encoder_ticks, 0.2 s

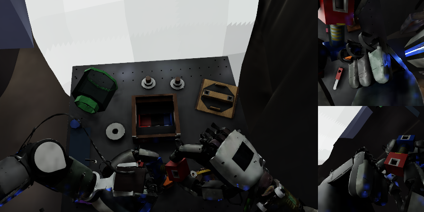R joints -57 -59 34 5 80 -67, 319 -15 158, -11 97 -20, -75 -21 -63, 33, tips 40 98 66, 43 40 73, 23 74 2, 36 73 -13, 47 71 -29. L joints 26 -53 55 131 -60 103, 339 28 118, 62 -68 -38, -70 -27 -66, 32, tips 34 -100 77, 32 -40 80, 25 -73 17, 41 -70 5, 56 -67 -8. Camera 160 47 690, 50 -6 -86, -13 -99 0
1394,1378,2438,2104,2961,1286,33,40,98,66,43,40,73,23,74,2,36,73,-13,47,71,-29,2341,1441,2677,3540,1361,3225,32,34,-100,77,32,-40,80,25,-73,17,41,-70,5,56,-67,-8

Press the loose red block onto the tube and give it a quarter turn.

1388,1389,2434,2102,2964,1294,0,40,99,66,43,40,73,23,74,2,36,73,-13,47,71,-29,2343,1434,2692,3531,1347,3240,0,35,-100,77,32,-39,80,25,-73,17,41,-70,5,56,-67,-8
